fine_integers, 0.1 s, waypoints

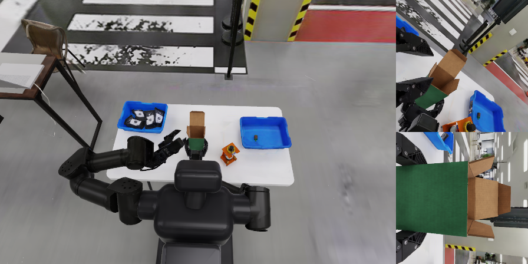R 501 19 126, 100 1 -10, 1 -100 0, 93. L 397 93 333, 79 -37 -49, -61 -60 -52, 43. Camera -150 -28 1323, 50 3 -86, 5 -100 -1
50060,1889,12609,-23221,-139,-21096,9301,39735,9322,33283,-22551,13593,-15236,4262

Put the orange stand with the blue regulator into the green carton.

49896,1992,11004,-23290,-252,-21068,5224,40201,4190,33982,-24136,13908,-14306,4364
